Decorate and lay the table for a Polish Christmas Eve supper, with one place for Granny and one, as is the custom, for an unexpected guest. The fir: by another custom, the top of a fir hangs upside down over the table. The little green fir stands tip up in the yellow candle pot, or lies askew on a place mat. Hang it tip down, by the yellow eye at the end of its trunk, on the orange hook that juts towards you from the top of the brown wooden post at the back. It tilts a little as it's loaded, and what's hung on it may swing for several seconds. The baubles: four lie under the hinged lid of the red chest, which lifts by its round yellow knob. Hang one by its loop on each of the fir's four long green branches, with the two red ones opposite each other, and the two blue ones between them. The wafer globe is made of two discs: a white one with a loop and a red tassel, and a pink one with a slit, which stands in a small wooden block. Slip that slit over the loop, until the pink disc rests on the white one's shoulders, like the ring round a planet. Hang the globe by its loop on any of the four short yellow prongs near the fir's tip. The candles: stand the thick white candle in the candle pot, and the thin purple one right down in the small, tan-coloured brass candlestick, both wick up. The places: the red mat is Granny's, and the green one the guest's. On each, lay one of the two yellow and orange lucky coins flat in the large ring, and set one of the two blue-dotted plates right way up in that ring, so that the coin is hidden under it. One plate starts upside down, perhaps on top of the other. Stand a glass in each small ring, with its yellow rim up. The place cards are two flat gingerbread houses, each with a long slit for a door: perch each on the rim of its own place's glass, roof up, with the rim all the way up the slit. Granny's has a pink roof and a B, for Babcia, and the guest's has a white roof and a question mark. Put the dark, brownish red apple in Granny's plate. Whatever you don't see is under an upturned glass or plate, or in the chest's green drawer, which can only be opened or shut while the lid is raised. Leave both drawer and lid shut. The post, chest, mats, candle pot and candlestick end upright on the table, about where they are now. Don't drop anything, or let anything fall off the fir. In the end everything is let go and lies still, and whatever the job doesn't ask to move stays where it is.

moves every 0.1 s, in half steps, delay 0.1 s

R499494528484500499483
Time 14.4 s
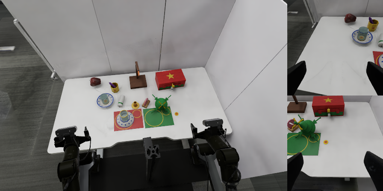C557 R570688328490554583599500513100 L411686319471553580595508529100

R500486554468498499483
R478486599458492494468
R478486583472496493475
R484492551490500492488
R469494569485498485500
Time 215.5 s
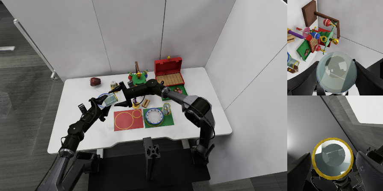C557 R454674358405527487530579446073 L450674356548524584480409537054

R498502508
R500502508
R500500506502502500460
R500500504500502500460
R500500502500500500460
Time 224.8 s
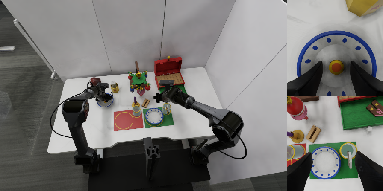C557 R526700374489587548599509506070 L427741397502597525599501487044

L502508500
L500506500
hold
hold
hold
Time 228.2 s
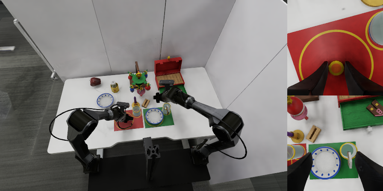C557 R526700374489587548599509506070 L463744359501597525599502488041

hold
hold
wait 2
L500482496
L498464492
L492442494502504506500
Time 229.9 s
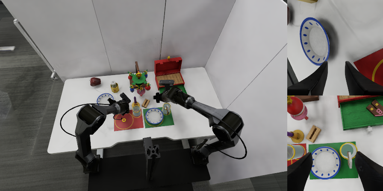C557 R526700374489587548599509506070 L443735380448573544558568456027

L491492518506506510500
L492492508504500504500
L492494504
L492494504
L492494504
L494494504
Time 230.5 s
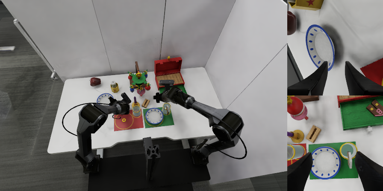C557 R526700374489587548599509506070 L443734382447571547554571455027

L496496502
L498498502
hold
hold
hold
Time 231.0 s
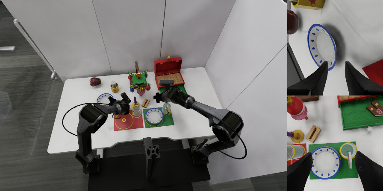C557 R526700374489587548599509506070 L442734382446570547554571455027

L494504510
L487512517
L483518521
L485524521500500498500
L491526520
L493526520
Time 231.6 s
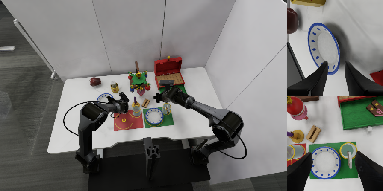C557 R526700374489587548599509506070 L438737385444569546553572456027

L493524518
L495522516
L497518512
L502514508
L504510506
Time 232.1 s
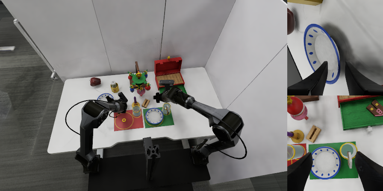C557 R526700374489587548599509506070 L436741387444569546553572456027

L506506504
L506504502
L506504502
L506504502
L506502502
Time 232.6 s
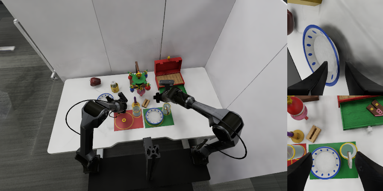C557 R526700374489587548599509506070 L436741388445570546554572456027

hold
hold
hold
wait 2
L500500500500500500472
L500500500500500500472
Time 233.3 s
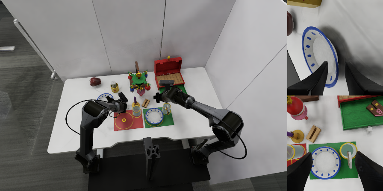C557 R526700374489587548599509506070 L436742388446570547554571456012

L500500500500500500487
hold
hold
hold
L498480498
L500460496
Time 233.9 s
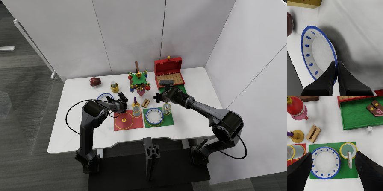C557 R526700374489587548599509506070 L437742388446570547554571455003

L514440463500510504497
L527426429500518506497
L551444390500532508497
L570468369498540506497
L586492366498544502497
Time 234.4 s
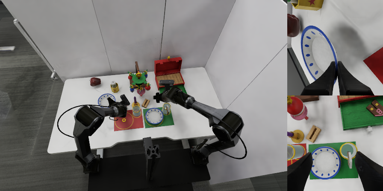C557 R526700374489587548599509506070 L445732374453570554545572447003

L594504370498544498497
L600514376500540494497
L602520378500538494497
L570534417504522496497
L536546454506508500497
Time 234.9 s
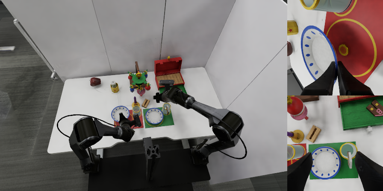C557 R526700374489587548599509506070 L467735349475572565529570434003

L503546484506500504497
L494536494
L494520496
L494510496
L492504496
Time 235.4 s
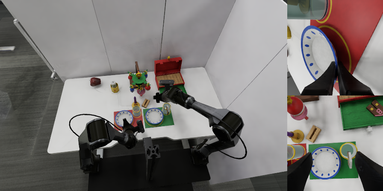C557 R526700374489587548599509506070 L469741347474570567529572436003

L492504496
L490504496
L492504496
L492504496
L492502496
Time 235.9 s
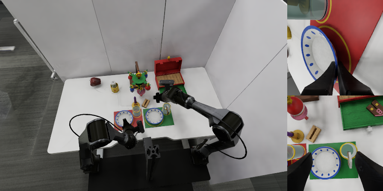C557 R526700374489587548599509506070 L468741347474569567528572437003

L494502496
L494502498
L496502498
L496502498
hold
L498502500498498500514
L498502500498498500513
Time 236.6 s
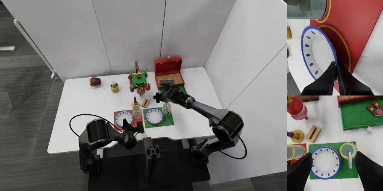C557 R526700374489587548599509506070 L468741347474569567527572436006

L498502500498500500508
L504498502
L506498502
L504496502
R509518518492488494500 L511482488
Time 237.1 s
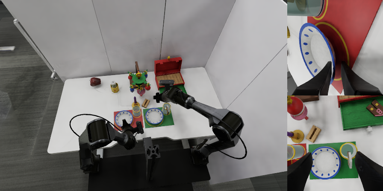C557 R526700374489587548599509506070 L467742346473570566527572436015

R518536535487476487500 L515466475
R535564570481454487493 L515436469500492490500
R544580594478440489493 L515412471501486482500
R561584611486432497491 L488382503500466460500
R569580615494434504494 L461364532497448440500
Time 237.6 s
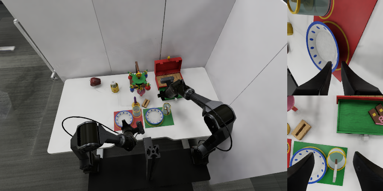C557 R535713387485594532594504534061 L469730342476573563538567436015

R583570614508440508493 L428358547495438428500
R591564610518446511495 L410362546495438424500
R601558603526454509500 L396372535502442420500
R606554595528462507500 L391378529510446416500
R587540572526472503500 L387392525528450421500
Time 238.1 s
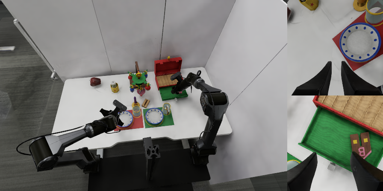C557 R555728408467589531576505565055 L447704350490584553589531467015

R564528551520482503500 L381398523539450430500
R531514529512490503500 L403428518540458452500
R509504516506496502500 L427454511533468469500
R498500508 L464476506521484485500
R496500506 L486482505514494493500
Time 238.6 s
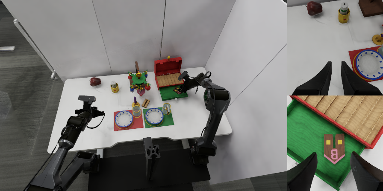C557 R564731414464586535570500571055 L427692353499574567600501501015

R496500506 L500484506510500496500
R496500506 L502486506508500498500
R496500504 L502486506506500498500
R496502502 L502486506506500498500
L500488504506500500500
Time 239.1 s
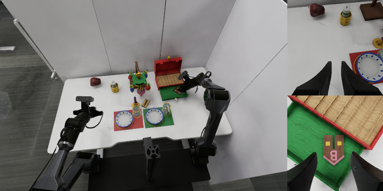C557 R563731414463586536571501571055 L427692353500573569600500500015

L500488504
L500492502
L500496502
L498496502
hold
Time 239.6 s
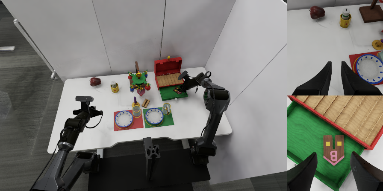C557 R563731415463586536571501571055 L427691353500572570600500500015

hold
R496510502
R492520504
R492530506
R488536505
R488536503
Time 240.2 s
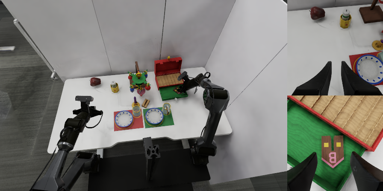C557 R563736416464586536571500570055 L427690354500571570600500500015

R488534503
R490530502
R492526500
R494522498
R494518496
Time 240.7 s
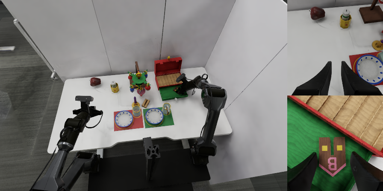C557 R562741417464586537571500570055 L427690354500571570600500500015

R494512494
R494508494
R494506492
R494506492
R494506492
R494506492
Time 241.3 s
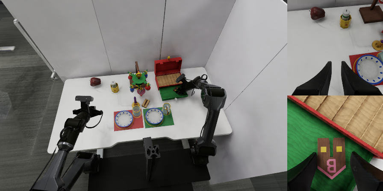C557 R562741417464586537571500570055 L427690354500571570600500500015

R496506494
R498504496
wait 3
R504500496
R508500494
R508500496500500500460
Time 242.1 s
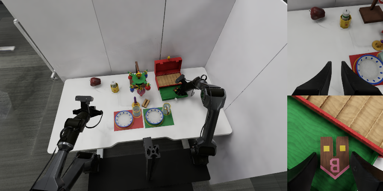C557 R561743416463586535571501571055 L427690354500571570600500500015

R506496500502498498460
R506496500502500500460
R506496500502500500460
R506496500502500500460
R506476500
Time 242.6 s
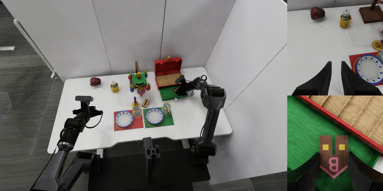C557 R561743416463586536570501571045 L427690354500571570600500500015

R506456498
R479438473484514505490
R452428448469526511490
R423428422453544524490
R400434403446554534490
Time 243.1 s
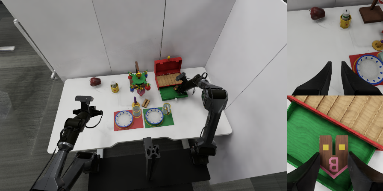C557 R556732411464588531579511561045 L427690354500571570600500500015

R395440395440562539490
R395442395440564541490
R396442399438564543490
R394442403436564543490
R396442407432560543490
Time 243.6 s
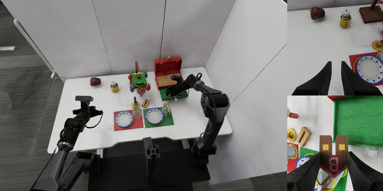C557 R535720391449585515586550508045 L427690354500571570600500500015

R396444411430558543490
R398448415428554541490
R397452421424552539490
R399458429420548534490
R401464435418544532490
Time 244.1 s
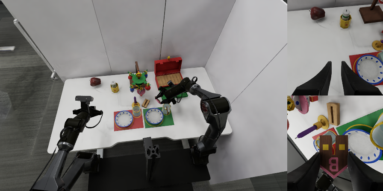C557 R515711376431572499562559448045 L427690354500571570600500500015

R398476443415542528490
R398490451411538524490
R396518463407536516490
R395536473409532510490
R413538486428524505490
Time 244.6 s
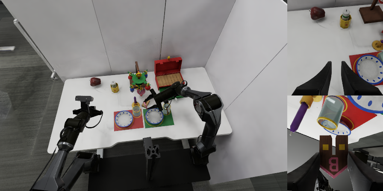C557 R495714367420557483534521409045 L427690354500571570600500500015

R432534493448516504490
R460516496470508503490
R478500497486502503490
R488492497494500504490
R490488498
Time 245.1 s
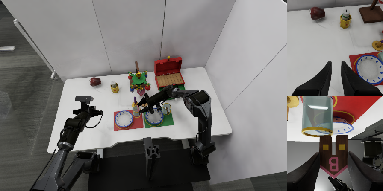C557 R488720366418553478526501404045 L427690354500571570600500500015

R492490498
R492490498
R494492498
R496496496
R498498498
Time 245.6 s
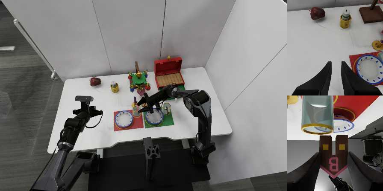C557 R487718366418552477527500404045 L427690354500571570600500500015

hold
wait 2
R498504500
R496510502502500502490
R496514502
R496518502
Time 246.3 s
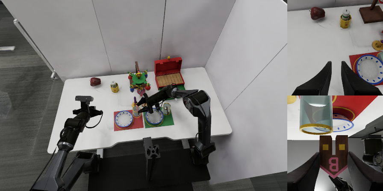C557 R486719366417551477527499404045 L427690354500571570600500500015

R498514502
R500516502
R500518502
R500518502
R502520502
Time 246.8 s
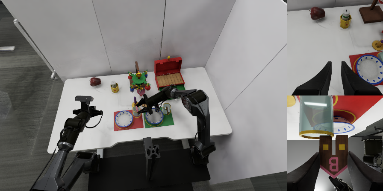C557 R486722366417550476527499404045 L427690354500571570600500500015

R502522502
R502520500
R504522500
R504524502
R504524500
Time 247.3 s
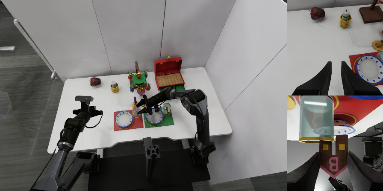C557 R485724366416549476528500404045 L427690354500571570600500500015

R504526500
R504526500
R504522500
R506518498
R506514498
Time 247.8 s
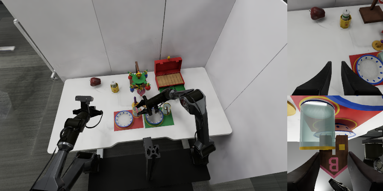C557 R485727366416549476528500404045 L427690354500571570600500500015

R506512498
R506512500
R506512500
R504508500
R502506500
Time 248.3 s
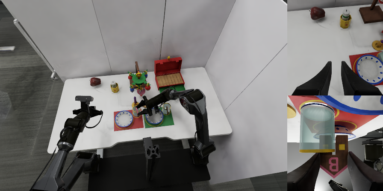C557 R486728366417550477527500404045 L427690354500571570600500500015

hold
hold
hold
hold
R500500500500500500517
R500500500500500500517
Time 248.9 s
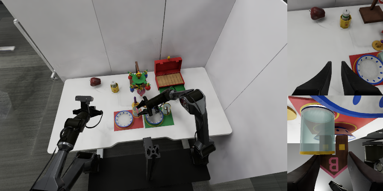C557 R486728366417551477527501404046 L427690354500571570600500500015

R512482503500500500513 L497488522497508512507
R522464505 L494476546493516524507
R538438508508498498500 L486464589488530544518
R552416508514494497500 L478468623479540559515
R570408505543482488500 L472484643475546567520
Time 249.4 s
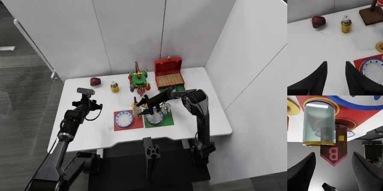C557 R490721367418553479528505404060 L426683367495573569597519487036

R586410500567470477500 L469498649471548569514
R602422499582464468500 L465524647469550565519
R612438505590466460500 L463536645469550563513
R624454510590466454500 L462558638467550559519
R630462512590466452500 L460574632465550557513
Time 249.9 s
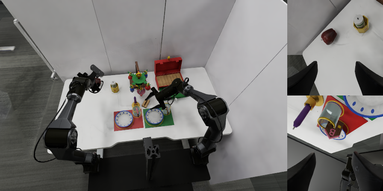C557 R508704367434575495553542426060 L420686399482579558569552450068

R634470510588466448500 L456590622464550552518
R638474508587464446500 L455602612462550550513
R638476506585462444500 L453616600462550546512
R636476502581460442500 L452626590462548544507
R628476498579458437500 L451632572462548540500
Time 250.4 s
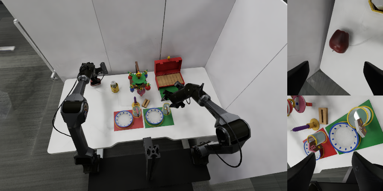C557 R537699365463587531587545478060 L410709426472584547522553418093

R620474495579456437500 L451634560460546536500
R608466493579456437500 L462610536467536529500
R598458492577458437500 L471584519475526521500
R572458495562468451500 L484546503485514511500
R550462500550478464500 L492520500492506506500
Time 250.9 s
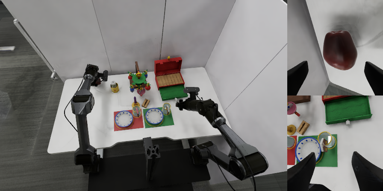C557 R555694361480577561598512517060 L404727434468586539497540409093

R528472505531488479500 L496508496
R516478507518494491500 L496506494
R510484508510498496500 L498510492
R508486508508500498500 L498510490494500500500
R504486508508502500500 L498508492
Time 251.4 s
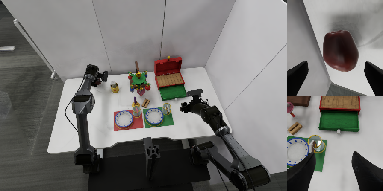C557 R558693361482572567597501525060 L404727434467586539496539408093

R504486508508502500500 L498506496
R504488506506502500500 L500504498
R504492504 L500502498
R504496502
R502496502
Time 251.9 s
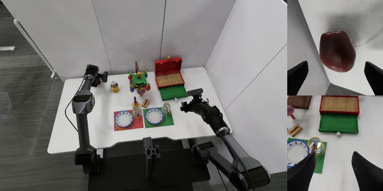C557 R558691361482570569597500524060 L403728433467587537496538408093

hold
hold
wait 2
L496508506
L491516512
L487526515
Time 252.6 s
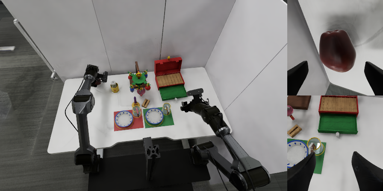C557 R558691361483570569597500524060 L403729434467587537496538408093

L487534515
L489534516
L491530518
L493524518
L495520518
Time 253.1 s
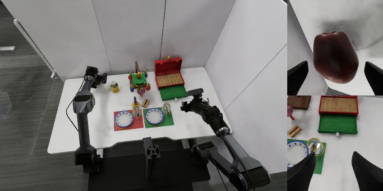C557 R558691361483570569597500524060 L400735435467587536496536407093

L497516514
L497514512
L500508510
L500506510
L502504508
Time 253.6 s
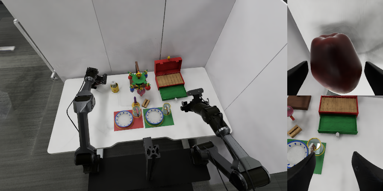C557 R558691361483570569597500524060 L399738436467587536496537407093

L502502508
L502500508
L502500508
L502500506
L502500504
hold
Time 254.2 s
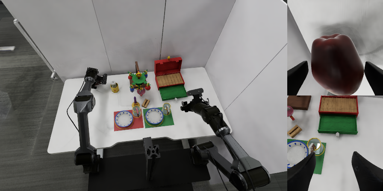C557 R558691361483570569597500524060 L399738437467587537495538408093

hold
hold
hold
L500500500500500502460
L500500500500500502460
L500480500500500500460
